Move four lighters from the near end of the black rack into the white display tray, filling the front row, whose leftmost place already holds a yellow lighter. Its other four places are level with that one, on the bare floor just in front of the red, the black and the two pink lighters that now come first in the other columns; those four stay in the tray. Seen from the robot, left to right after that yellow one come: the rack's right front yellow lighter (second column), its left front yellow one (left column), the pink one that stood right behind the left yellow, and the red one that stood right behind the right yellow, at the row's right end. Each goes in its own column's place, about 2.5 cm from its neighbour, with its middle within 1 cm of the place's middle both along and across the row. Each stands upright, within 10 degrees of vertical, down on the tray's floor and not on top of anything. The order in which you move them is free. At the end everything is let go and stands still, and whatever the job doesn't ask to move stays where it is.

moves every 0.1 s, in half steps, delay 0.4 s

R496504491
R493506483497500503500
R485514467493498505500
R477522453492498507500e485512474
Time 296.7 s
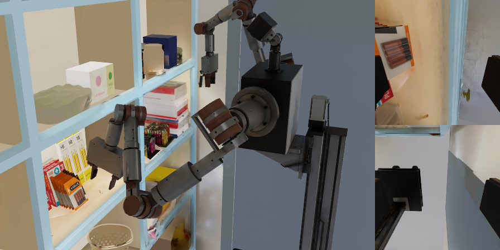C521 R530646788503600496536503593072e568536736 L424685590473595513587530461072e461678540

R465530439493494509500e482516466
R455536430492490512500
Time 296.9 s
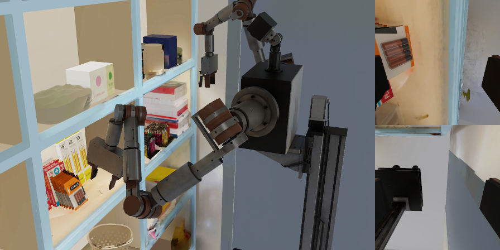C521 R530647787503600495536503593072e568536735 L424685590473595513587530461072e461678540

R446540423491488514500
R439542423491488516500
